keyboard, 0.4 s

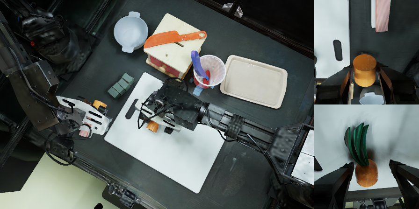R -3 680 39, -8 97 -24, 87 -5 -49, 58. L -178 592 81, 9 98 18, -91 1 40, 36. Camera 705, 0 99 16, 100 0 0

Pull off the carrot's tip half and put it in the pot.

R> d9 r32 w1 q3 x1 L> a2 r7 w57 k4 q7 j1 x36
